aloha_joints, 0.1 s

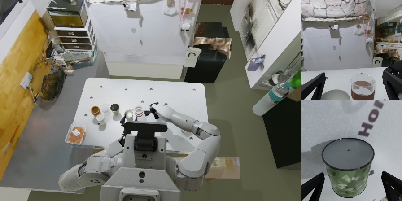R joints -50 -33 79 94 43 -45 72, 573 -58 68, 34 -11 -93, 90 33 29, 88. L joints -11 42 -39 -111 13 -31 -38, 461 150 187, 94 -17 31, -18 -98 2, 89. Camera -131 -38 1462, 50 3 -86, 6 -100 0
[-0.200, 0.733, -0.676, -1.937, 0.235, -0.536, -0.667, 0.99, -0.871, -0.568, 1.383, 1.639, 0.755, -0.793, 1.263, 0.98]

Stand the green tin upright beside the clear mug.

[-0.200, 0.733, -0.676, -1.937, 0.235, -0.536, -0.667, 1.00, -0.836, -0.549, 1.376, 1.589, 0.754, -0.767, 1.227, 1.00]
